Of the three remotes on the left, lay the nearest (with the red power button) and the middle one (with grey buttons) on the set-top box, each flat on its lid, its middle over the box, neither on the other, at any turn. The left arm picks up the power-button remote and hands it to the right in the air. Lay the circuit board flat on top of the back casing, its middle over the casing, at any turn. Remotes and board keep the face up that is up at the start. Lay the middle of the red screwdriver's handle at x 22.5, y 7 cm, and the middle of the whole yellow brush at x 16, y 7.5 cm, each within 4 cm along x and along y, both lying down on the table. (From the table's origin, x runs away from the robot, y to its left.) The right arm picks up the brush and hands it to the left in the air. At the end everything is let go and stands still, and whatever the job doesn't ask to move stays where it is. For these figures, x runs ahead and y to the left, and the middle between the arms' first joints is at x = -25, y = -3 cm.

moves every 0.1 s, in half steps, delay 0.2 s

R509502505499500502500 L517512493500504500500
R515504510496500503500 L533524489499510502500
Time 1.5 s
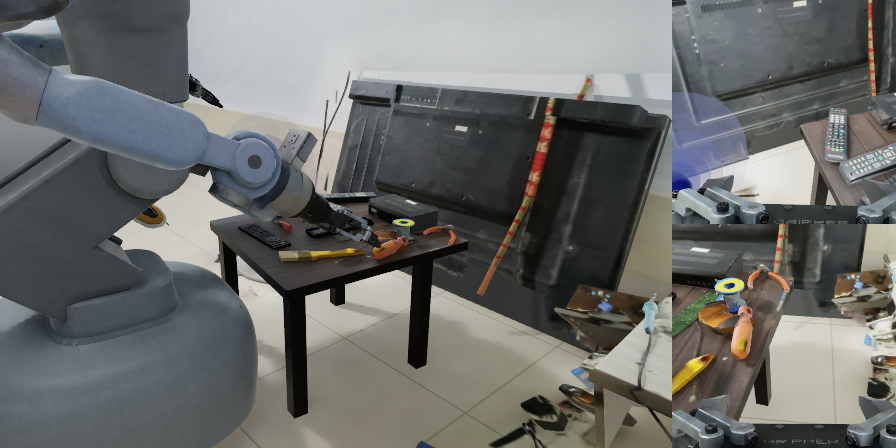C520 R514595465555563555572499431104e396511393 L425551610576561524529501404104e310512524

R523504517495500504500 L550534484499516502500e483500573
R523506524494500506500 L557538483499518502500e487502584
R529502527493498505500 L558544477499518502500
R523502533493498505500 L559542479499518502500
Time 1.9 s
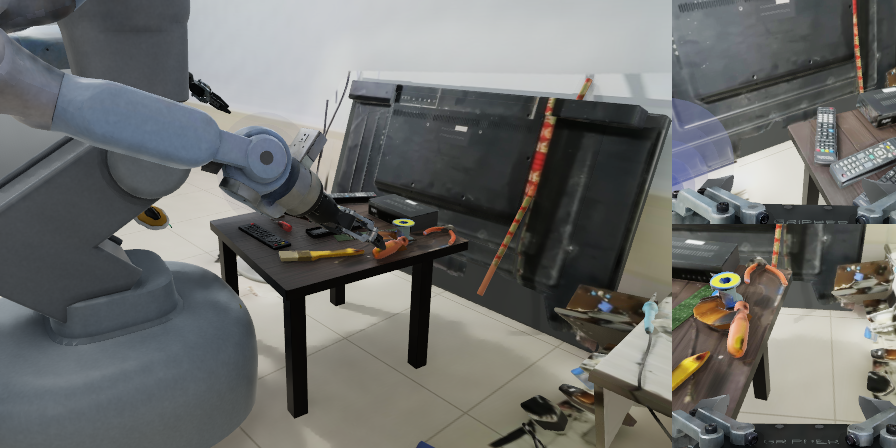C520 R517597467552567553572499430104e400514393 L434557607577562516520501402104e310514534

R521502536494500506500 L559542479497520501500e514518580
R516502538495500504500 L555540482499518502500e514514580
R515500540494498503500 L552542483498518504500
R510502549494498506500e547522505 L557540479499520502500
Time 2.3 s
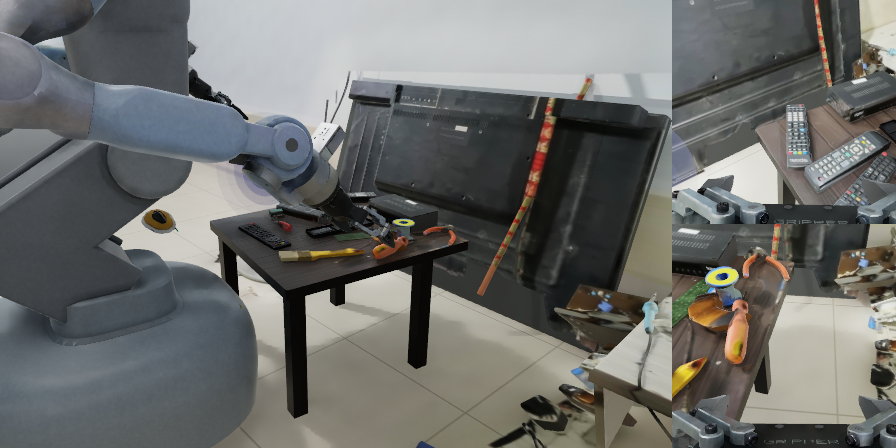C520 R521598473549572549572499430104e408519394 L445565603578563506507501400104e312518549

R509500546495500504500e545518501 L549536485501518503500
R502502551494500506460 L548536483499518502460
R498504563493502508460 L555538482499522502460
R500498555495502504460 L543532487499516502465e532506567
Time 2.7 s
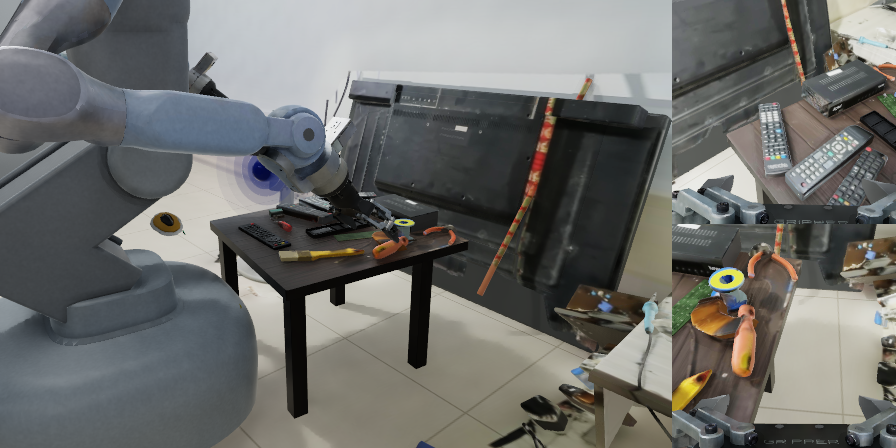C520 R522600481545577545571499430094e418523394 L456572600577563496494501400093e318521562

R492498557495504504478e621470452 L540530490501516503485e531502565
R488504564492510507490e642474465 L543536484501520503495
R484502564493506505500 L540530490501518503500
R483500566494506506500 L539534491501518503500
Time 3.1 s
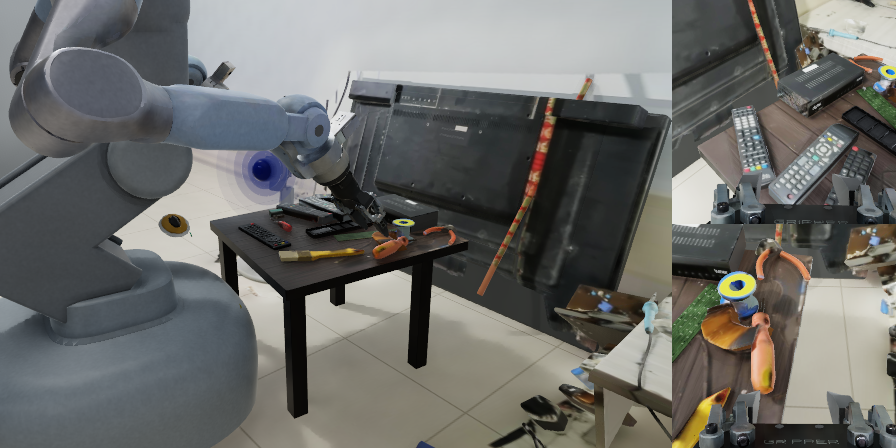C520 R521600492545581538566499425054e434524393 L465578597575564485480500402059e325523574

R484502568495512509500e587522540 L542540489501520503500
R489498558495508504500 L534534491501516503500
R491502559494508506500 L534538491501518503500
R483510566494514511500e553540574 L541548488501522503500
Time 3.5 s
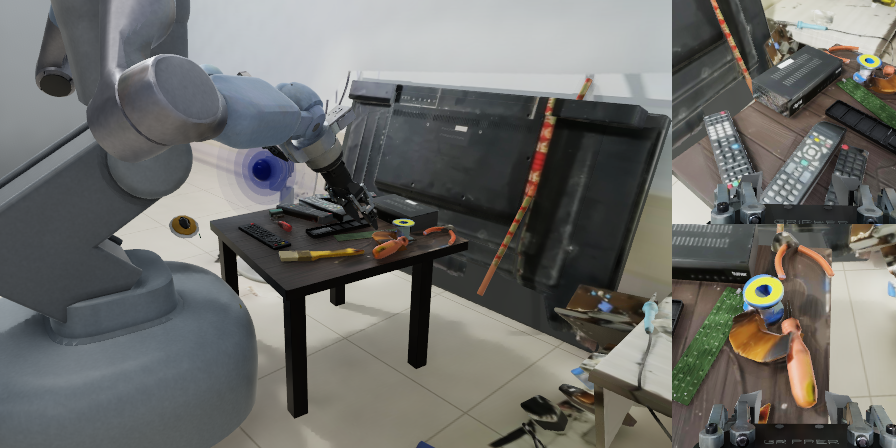C520 R518600504544584532561498421053e451527399 L473585594572565476468500405059e335526582

R493502551497508505500 L528536495501514503500
R490508547497510505500 L528532495501516503500e547506530
R490518549493516510500e518540580 L536540488501524503500e565508535
R478524566495516513500e525536588 L540546494500526504500
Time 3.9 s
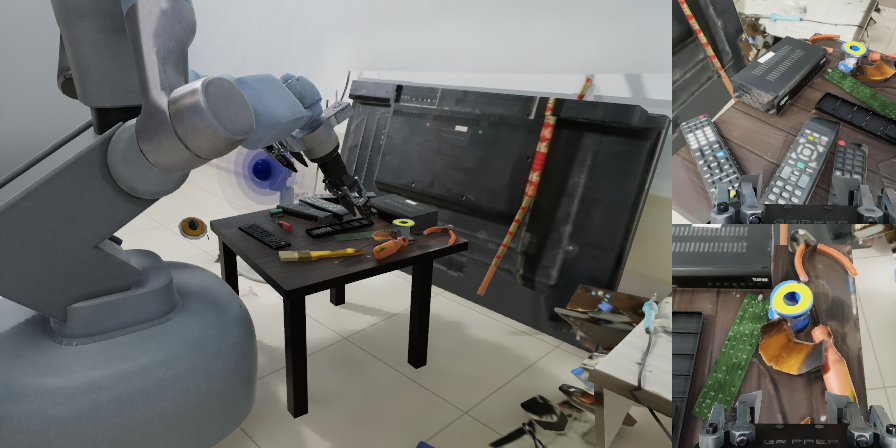C520 R516601514542588524553498415053e458534411 L480592592567566467455500411059e345528588

R494524553493516508500 L536542492500524504500
R492518532497510505500 L523526499501514503500
R493516526499510502500e525502529 L520520497501514503500
R494518524500514500500e535498528 L519524494501518503500
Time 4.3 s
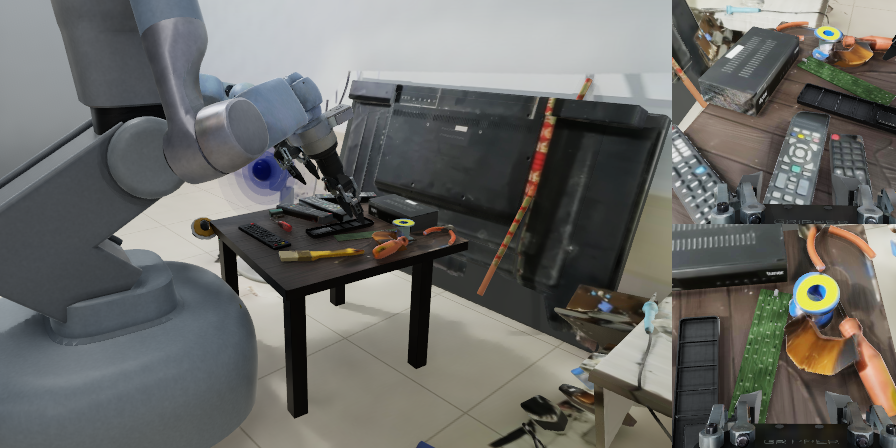C520 R512605525537591518545499411053e461540425 L487599590559568457442500419059e358530594

R493516526500510500500 L521520495502516501500
R491514520499510502500 L515518497502514501500
R493510517500510500500e516500525 L514516496499514502500
R494508515500508500500e524496520 L513514498499512502500
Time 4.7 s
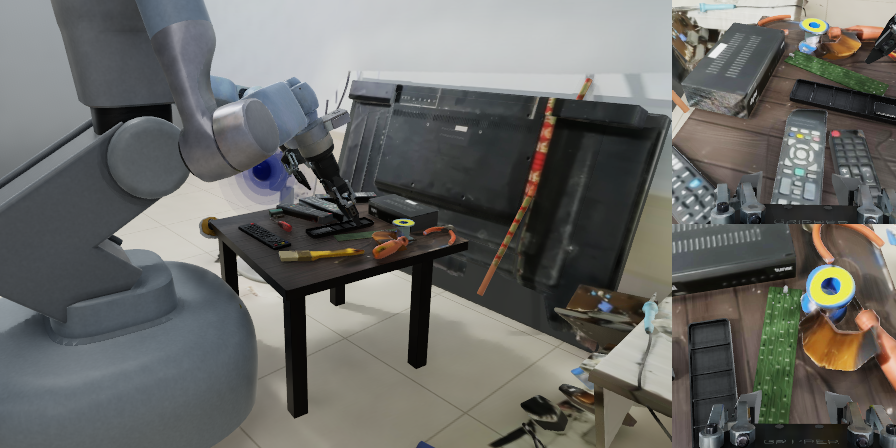C520 R511608529538591514537499407053e464540431 L490603589553569451432500427059e367530596

R497506510498506499500 L509512500501510503500
R496504507 L505508498501506503500
R494504506500502500500 L506506497500504500500
R498504504500504500500e516496509 L506510497500506500500
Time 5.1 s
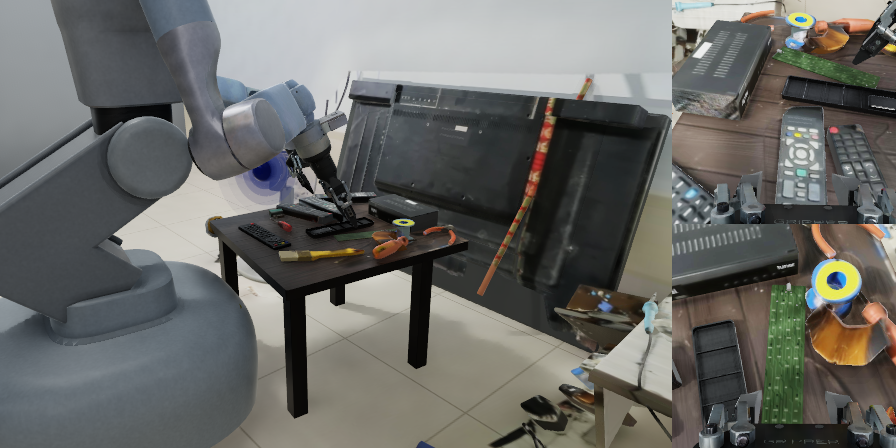C520 R509609532539591513532499405053e466541434 L492605589549569447427499431059e373530597

R495504509e517496511 L506512497502506501500
R499504506498504499500 L508508498502506501500
R499504502 L505506496
R496502503 L503504499
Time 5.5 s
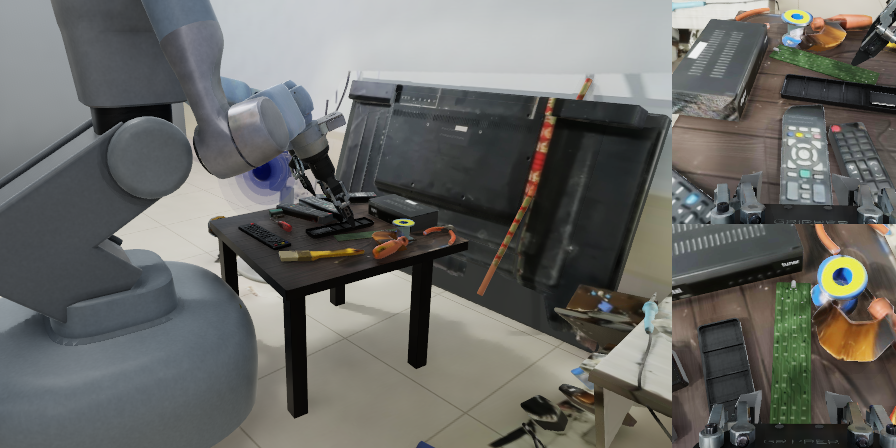C520 R509610533540591511529499404053e467541436 L494606588547570446424500435059e376530597

hold
hold
hold
hold
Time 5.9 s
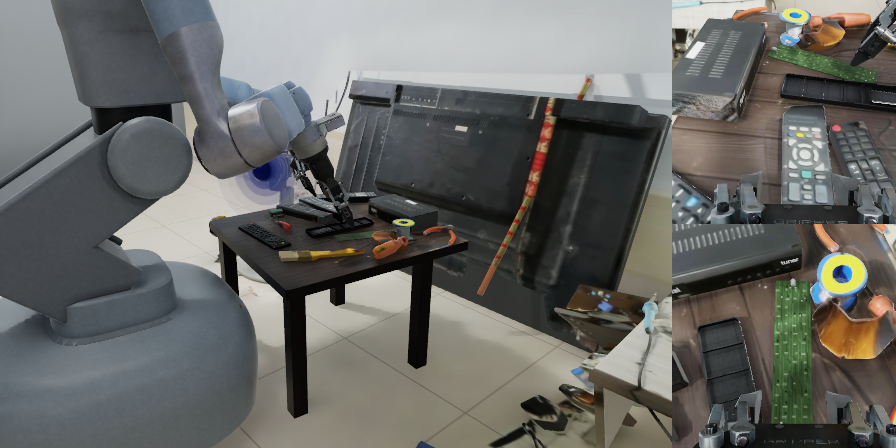C520 R508610533540591511529499404053e466541437 L494607588546570445424500435059e377530597

R504504502 L497500496
R506506501 L495502493
R507506504 L494504490
R507508504 L496508491
R507508504 L498508492
R504506505e516494500 L498508492
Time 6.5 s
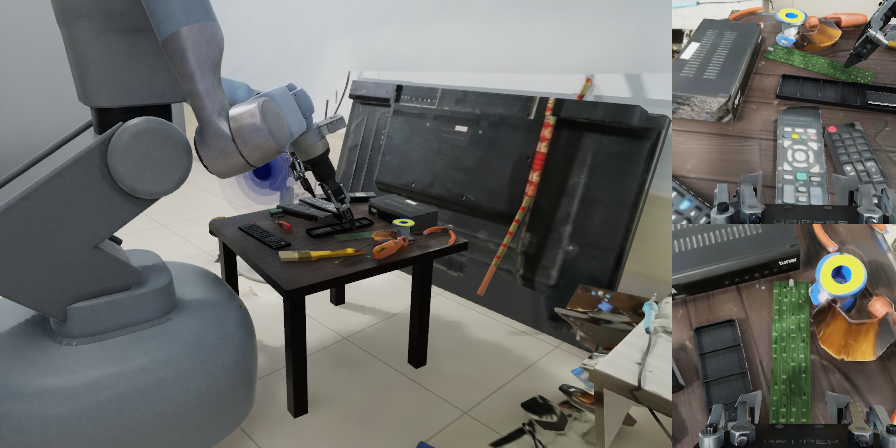C520 R510612533540591511529499404053e467541437 L494607587546570445424499435059e376531597

R504506505e516492500 L500508491
R508508502 L502508492
R509510500 L504510493
R506506501 L503510495
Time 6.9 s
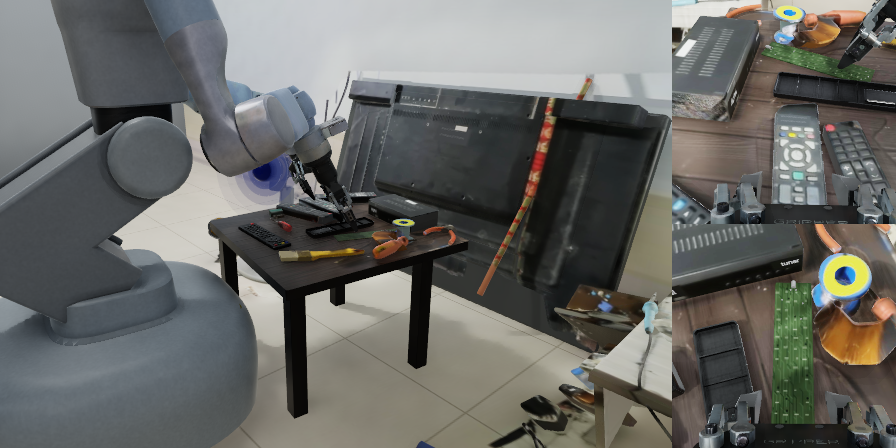C520 R511613534540591511529499404053e469540437 L494608585546570445424500435059e376531596

R506506501 L505510496
R507508504 L505510496
R507508504 L505510496
R504506505 L504508497
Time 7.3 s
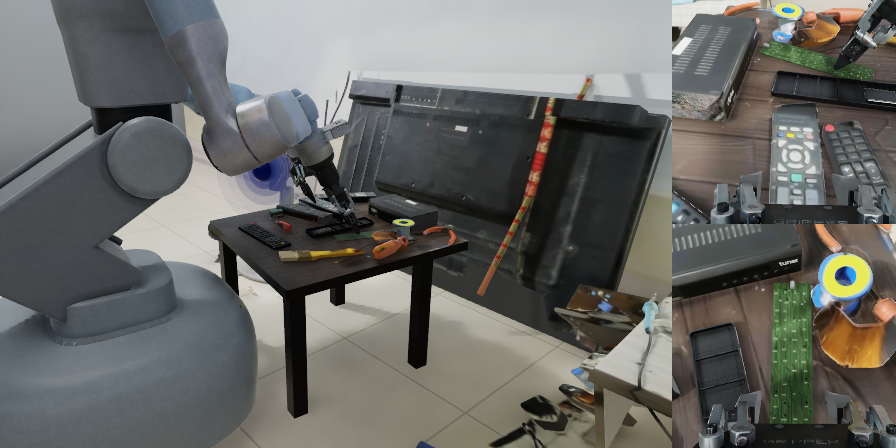C520 R512615534540591511529499404053e469540438 L494610584546570445424499435059e377532596

R504506505 L505508498
R506508506e512494499 L506508497
R507508504e513494500 L506508494
R506506501 L505508496
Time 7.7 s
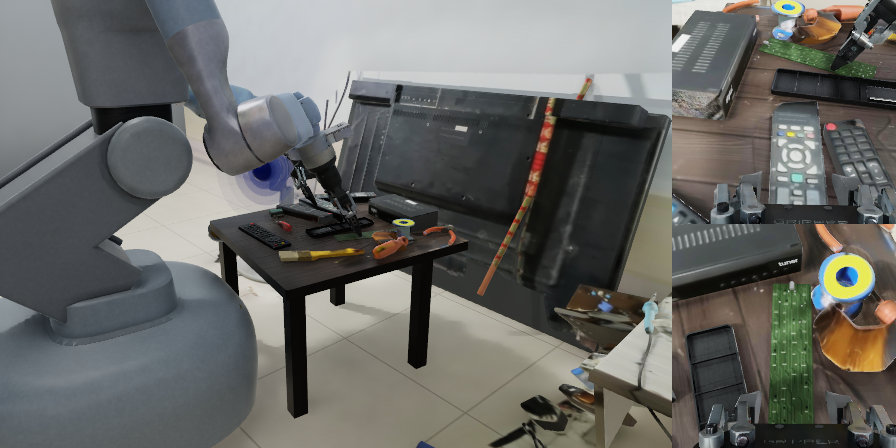C520 R513616535540591511529499404053e470540438 L495612583546570445424499435059e378532595

R504506500 L505508498
R504506502 L505508498
R504506502 L506510497
R504504502 L505508496
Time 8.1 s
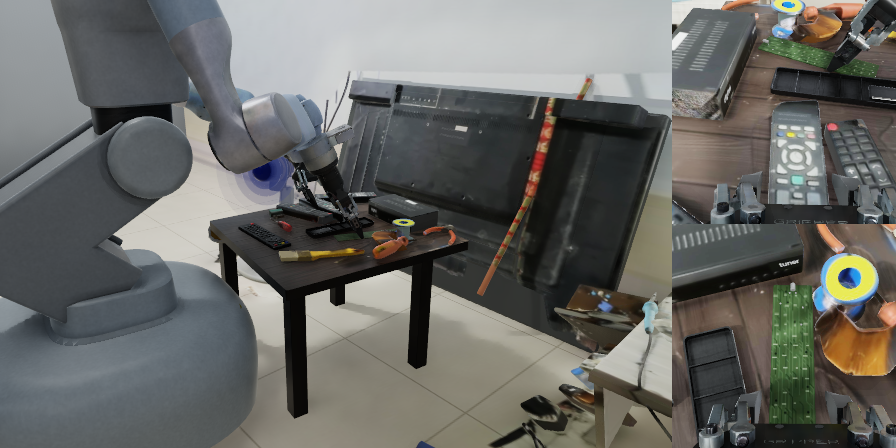C520 R514617535540591511529498404053e471539439 L496613582546570445424499435059e379533594

R501506503 L505508496
R501506503 L505508496
R498508504 L504506497
R499510502
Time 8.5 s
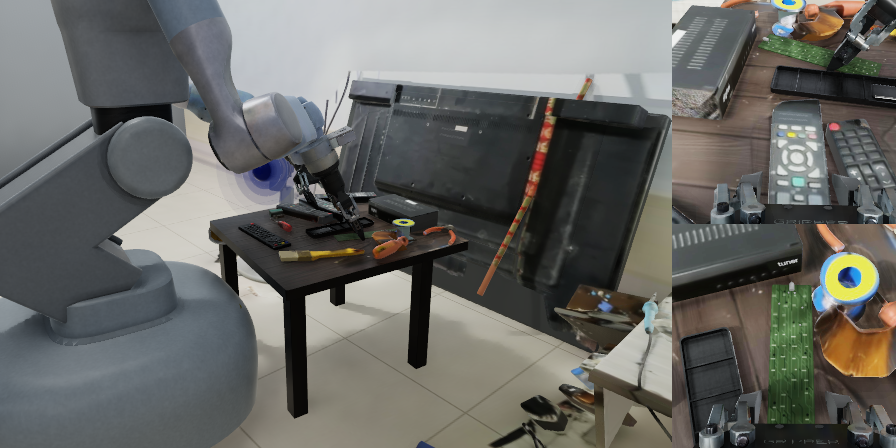C520 R515618535540591511529499404053e471539439 L497615581546570445424499435059e380533594

R500500500 L500500500
R500500500
R500498500
hold
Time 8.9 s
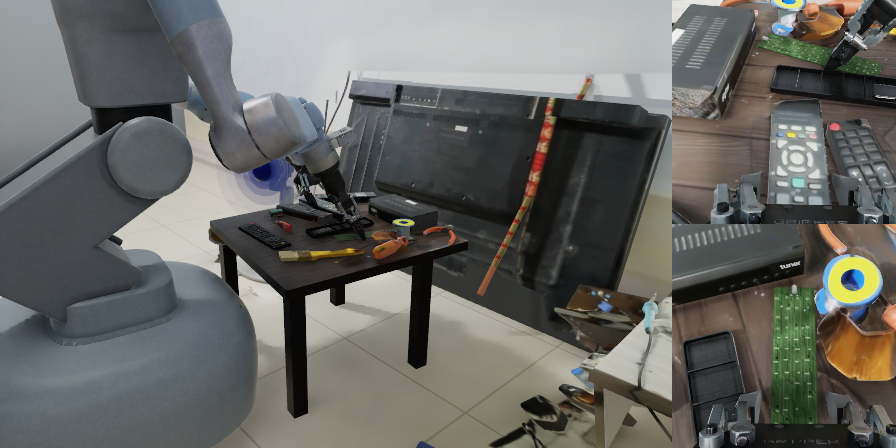C520 R515618535540591511529499404053e472539439 L497615581546570445424499435059e381533593

hold
R499500502501500498472 L499498502500500500472
R499500502501500498472 L499496502500500500472
R496500503502500501481 L499496502500500500481
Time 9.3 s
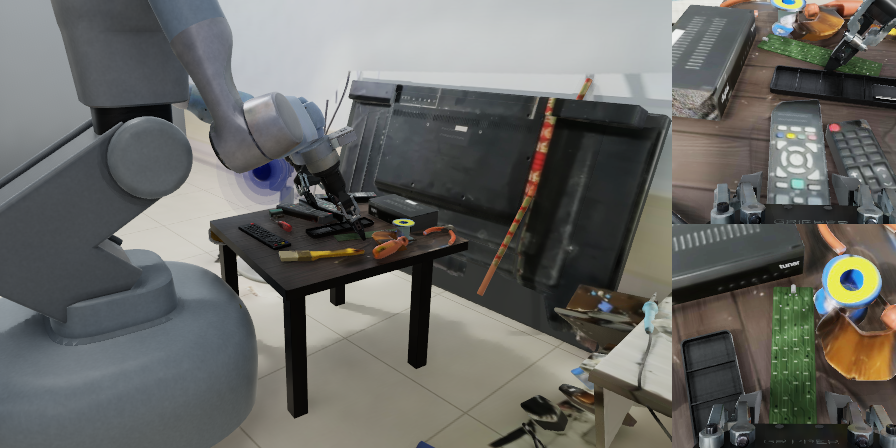C520 R515618535540591511529498404045e472539439 L497615581546570445424499435050e380533593

R496500503502500501488 L500494500500500500486
R497494501500500500488 L500482500500500500486
R500490500500500500488 L502472501500500500486
R502482501 L502462501
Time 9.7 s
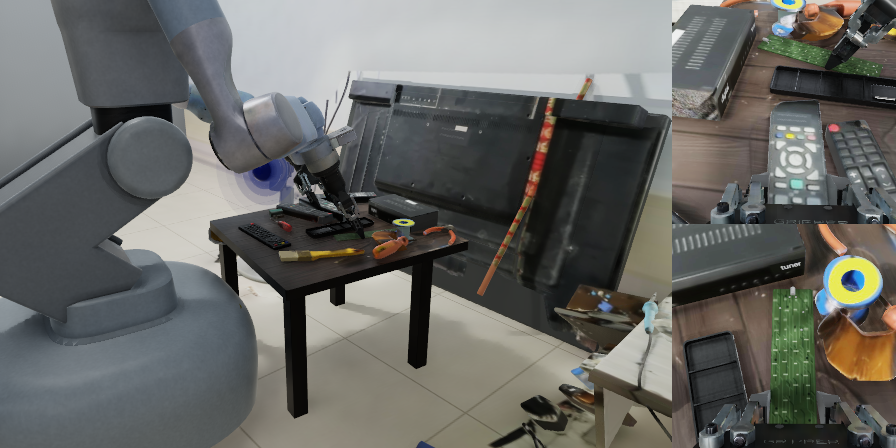C520 R515618535540591511529499404038e472539439 L496614581546570446424499435045e380533594

R503480499 L503460499
R504482500 L502464501
R504486500 L503470499
R505486498 L500476500
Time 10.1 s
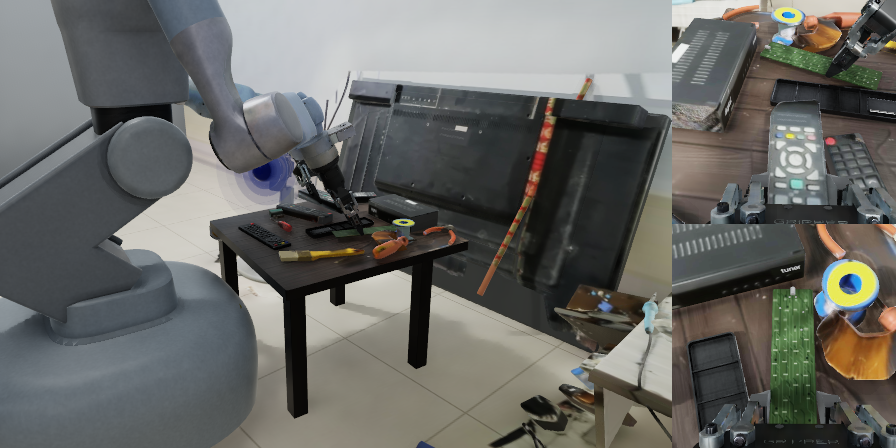C520 R514615535540591511529499404038e472539439 L497608581546570446424499435045e378532595

R505490498 L501484498
R506492501 L500486500
R504492500 L500486500
R504490500 L502484501
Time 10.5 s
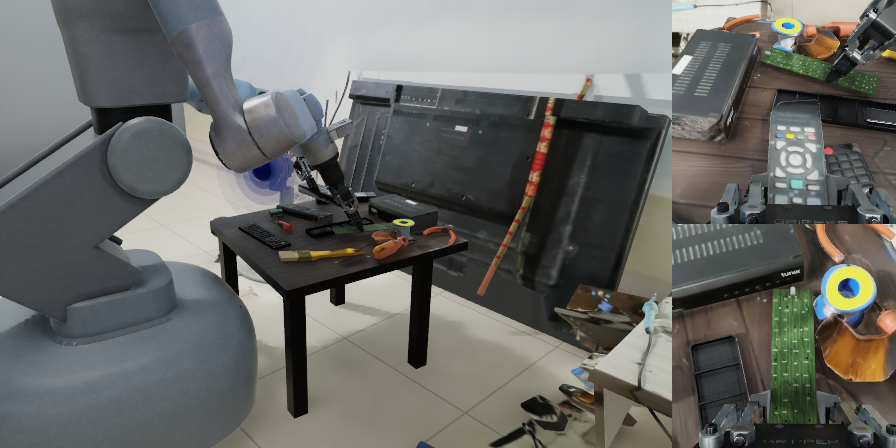C520 R514614535540591511529499404038e472539439 L497605581546570446424499435045e377531596

R504490500 L503484499
R504490500 L503482499
R505492498 L502486501
R504494500 L502492501
